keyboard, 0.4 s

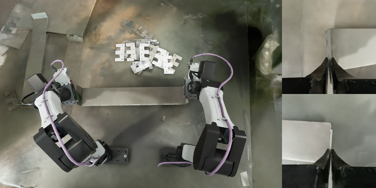R 219 835 275, -12 92 38, 99 11 5, 3. L -283 830 257, 22 84 50, 95 -29 6, 6. Camera 890, 1 95 31, 100 -1 0

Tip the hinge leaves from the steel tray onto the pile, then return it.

R> f10 s1 x3 L> f11 s2 x6
